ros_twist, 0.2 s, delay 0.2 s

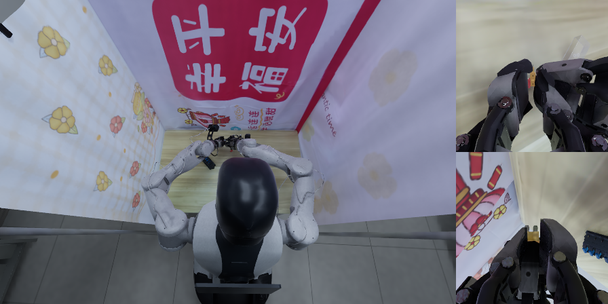R 565 46 113, 52 51 -69, -78 -4 -62, 12. L 564 65 123, 56 -52 -65, -26 -85 46, 4. Camera -7 28 1303, 38 1 -92, 1 -100 -1

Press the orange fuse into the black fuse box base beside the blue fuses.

right_twist: {linear: {x: -0.140, y: -0.025, z: 0.048}, angular: {x: 0.13, y: 0.02, z: 0.09}}
right_gripper: {position: 0.022}
left_twist: {linear: {x: -0.125, y: 0.080, z: 0.013}, angular: {x: 0.45, y: 0.21, z: -0.46}}
left_gripper: {position: 0.000}
